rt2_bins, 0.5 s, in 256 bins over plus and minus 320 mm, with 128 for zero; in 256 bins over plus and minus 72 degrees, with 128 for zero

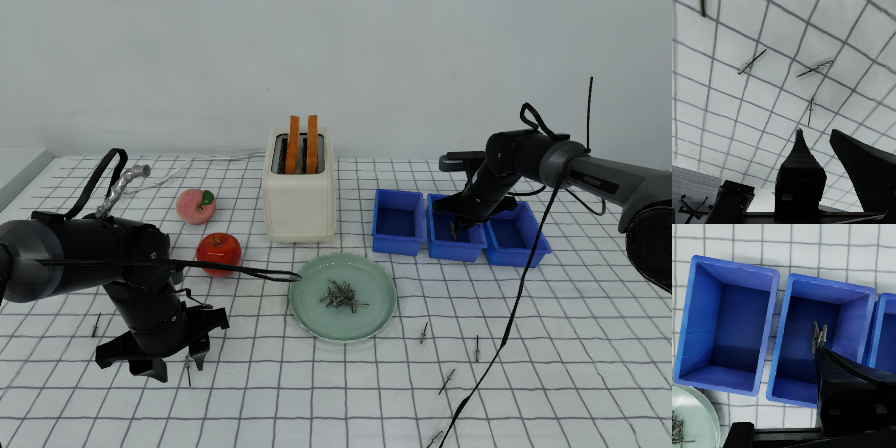R 530 -221 51, 34 2 -94, 7 -100 1, 1. L 249 232 48, -3 1 -100, 38 -92 -2, 38. Camera 18 37 513, 74 -2 -67, -2 -100 2

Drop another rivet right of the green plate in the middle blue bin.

0 126 129 131 129 128 129 204 137 132 122 128 128 127 198
